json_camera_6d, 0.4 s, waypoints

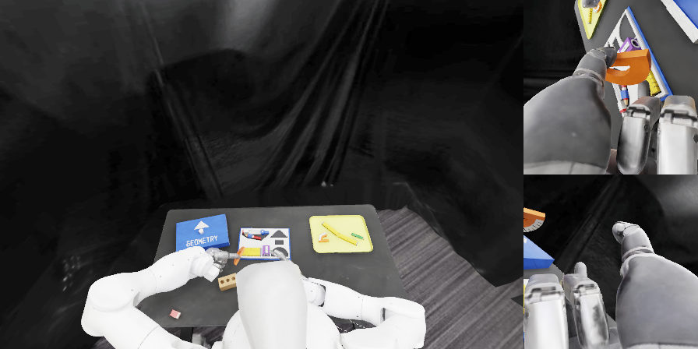R 48 342 1092, -76 -65 -4, 31 -31 -90, 56, tips -52 -64 201, -50 -131 201, -22 -77 99, -3 -78 93, 16 -85 82. L -116 373 1124, 89 31 35, -44 33 84, 43, tips -53 66 199, -52 120 198, -28 75 100, -8 77 94, 9 86 86. Camera 1231, -3 -66 -75
{"right": {"position": [0.048, 0.342, 1.092], "rotation": [-0.568, 0.699, -0.436, 0.310, -0.308, -0.899], "gripper": 0.056, "thumb": [-0.052, -0.064, 0.201], "index": [-0.050, -0.131, 0.201], "middle": [-0.022, -0.077, 0.099], "ring": [-0.003, -0.078, 0.093], "little": [0.016, -0.085, 0.082]}, "left": {"position": [-0.116, 0.373, 1.124], "rotation": [-0.141, 0.893, -0.427, -0.440, 0.330, 0.835], "gripper": 0.043, "thumb": [-0.053, 0.066, 0.199], "index": [-0.052, 0.120, 0.198], "middle": [-0.028, 0.075, 0.100], "ring": [-0.008, 0.077, 0.094], "little": [0.009, 0.086, 0.086]}}

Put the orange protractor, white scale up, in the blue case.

{"right": {"position": [0.044, 0.342, 1.104], "rotation": [-0.482, 0.875, 0.053, -0.002, 0.059, -0.998], "gripper": 0.059, "thumb": [-0.052, -0.065, 0.201], "index": [-0.050, -0.131, 0.201], "middle": [-0.022, -0.077, 0.099], "ring": [-0.003, -0.078, 0.093], "little": [0.016, -0.085, 0.082]}, "left": {"position": [-0.013, 0.353, 1.088], "rotation": [0.039, 0.822, -0.568, -0.143, 0.567, 0.811], "gripper": 0.000, "thumb": [-0.053, 0.066, 0.199], "index": [-0.053, 0.120, 0.198], "middle": [-0.028, 0.075, 0.100], "ring": [-0.008, 0.077, 0.094], "little": [0.009, 0.086, 0.086]}}
